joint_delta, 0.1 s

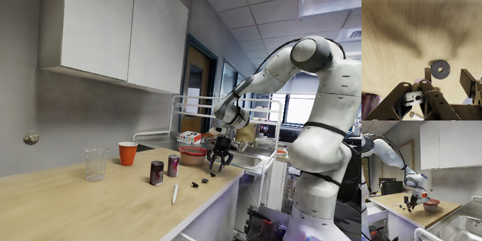R joints -28 -7 1 -145 32 121 -136, 385 -84 188, 0 50 -87, -100 1 0, 46. Camera 85 741 464, 54 -84 -6, -83 -54 9

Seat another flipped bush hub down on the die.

R507524510493513532492501
